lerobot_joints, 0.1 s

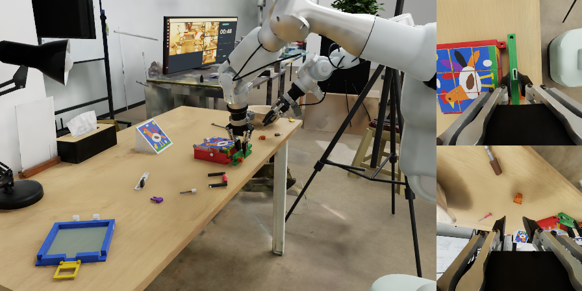R joints 44 17 -94 111 -86 27 -14, 554 -269 72, 63 24 -74, -44 90 -8, 39. L joints -46 -80 104 -69 -69 25 47, 555 -17 24, 0 -24 -97, -100 5 -1, 14. Camera 121 1120 484, 40 -86 -33, -91 -42 0
{"right_j1.pos": 43.6, "right_j2.pos": 16.9, "right_j3.pos": -94.1, "right_j4.pos": 110.9, "right_j5.pos": -86.5, "right_j6.pos": 27.0, "right_j7.pos": -14.3, "right_grip.pos": 40, "left_j1.pos": -45.6, "left_j2.pos": -79.8, "left_j3.pos": 104.3, "left_j4.pos": -69.0, "left_j5.pos": -69.3, "left_j6.pos": 25.0, "left_j7.pos": 47.0, "left_grip.pos": 14}

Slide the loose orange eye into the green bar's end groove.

{"right_j1.pos": 42.0, "right_j2.pos": 16.2, "right_j3.pos": -94.1, "right_j4.pos": 113.3, "right_j5.pos": -83.0, "right_j6.pos": 24.1, "right_j7.pos": -19.8, "right_grip.pos": 39, "left_j1.pos": -45.6, "left_j2.pos": -79.8, "left_j3.pos": 104.3, "left_j4.pos": -69.0, "left_j5.pos": -69.3, "left_j6.pos": 25.0, "left_j7.pos": 47.0, "left_grip.pos": 0}
